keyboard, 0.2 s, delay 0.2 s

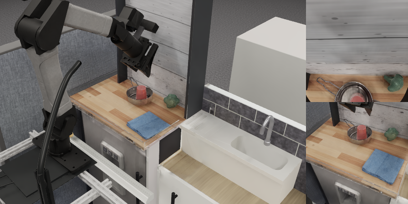R -33 612 1109, 45 72 53, 75 1 -66, 55. Camera 730, 1 55 83, 100 -1 0

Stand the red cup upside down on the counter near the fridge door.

> x1
